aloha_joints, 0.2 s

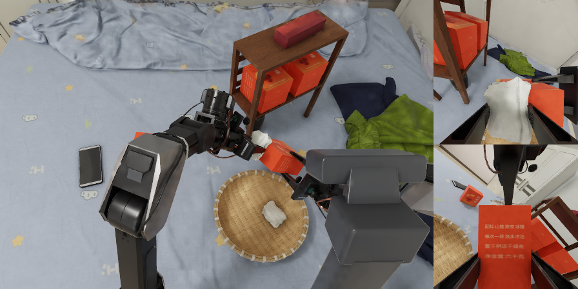R joints 53 106 -32 -74 -24 -58, 341 -26 230, 83 47 -30, 53 -46 72, 49. L joints -27 100 -83 19 -28 20, 385 61 260, 21 -75 -63, -83 -48 29, 44. Camera 0 194 876, 53 -4 -85, -4 -100 2
[-0.464, 1.754, -1.457, 0.325, -0.491, 0.354, 0.47, 0.926, 1.855, -0.556, -1.295, -0.422, -1.009, 0.52]

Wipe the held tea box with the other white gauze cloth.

[-0.416, 1.802, -1.516, 0.367, -0.522, 0.387, 0.00, 0.927, 1.855, -0.556, -1.295, -0.421, -1.009, 0.05]
